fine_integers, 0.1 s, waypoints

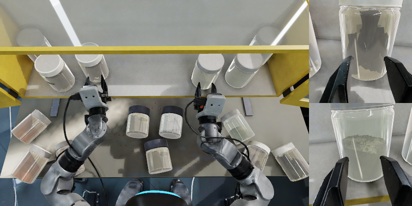R 414 -136 237, 100 -1 -1, -1 -100 -6, 37. L 421 221 235, 98 22 2, 22 -98 2, 37. Camera 90 7 805, 41 3 -91, 6 -100 0
41433,-13572,23749,-22019,708,-21891,3654,42092,22062,23454,-20868,-2560,-21378,3704

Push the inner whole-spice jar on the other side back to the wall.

44428,-13398,23749,-22024,275,-21963,3563,45058,22736,22954,-21303,-2650,-20970,3587
